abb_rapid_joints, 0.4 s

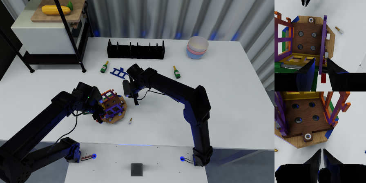R joints 45 118 98 -45 -16 -58, 314 64 97, 10 47 -87, 94 23 24, 5. L joints -23 55 46 -52 15 29, 193 178 133, 28 -42 -87, -84 -54 -1, 22. Camera -171 4 853, 56 1 -83, 2 -100 1
T_ROB_R: MoveAbsJ [44.7,117.8,97.6,-45.3,-16.0,-58.4], vmax, fine, tool0;
T_ROB_R: g_MoveTo 4.6;
T_ROB_L: MoveAbsJ [-22.7,54.7,45.6,-52.4,15.3,29.2], vmax, fine, tool0;
T_ROB_L: g_MoveTo 22.4;

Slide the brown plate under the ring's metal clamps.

T_ROB_R: MoveAbsJ [45.7,123.0,107.0,-56.7,-15.1,-55.2], vmax, fine, tool0;
T_ROB_R: g_MoveTo 3.8;
T_ROB_L: MoveAbsJ [-22.9,54.1,47.0,-51.0,17.8,29.7], vmax, fine, tool0;
